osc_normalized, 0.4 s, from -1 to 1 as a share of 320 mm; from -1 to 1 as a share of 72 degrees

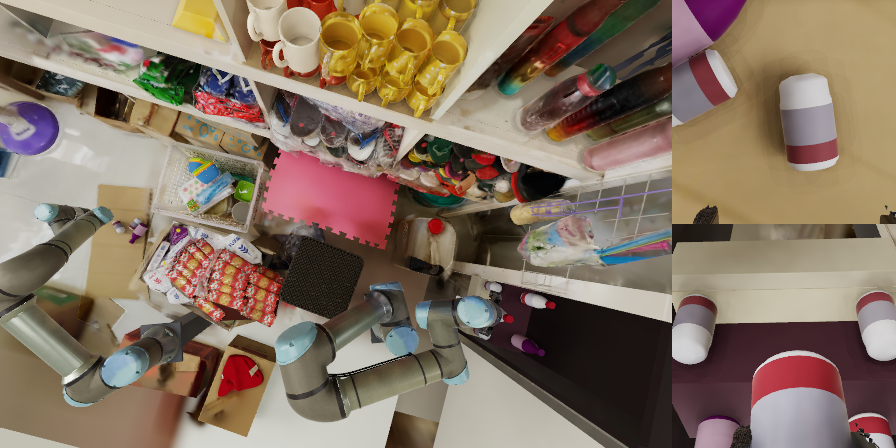R 89 -771 692, -25 -62 -74, 93 -38 0, 46. L 577 900 127, 1 3 -100, -33 94 3, 76. Camera 372 -226 1601, 6 -5 -100, -8 -100 4

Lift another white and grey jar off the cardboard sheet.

[0.000, 0.000, 0.000, 0.000, 0.000, 0.000, 0.84, -0.032, 0.032, -0.097, -0.016, -0.003, 0.080, -0.73]
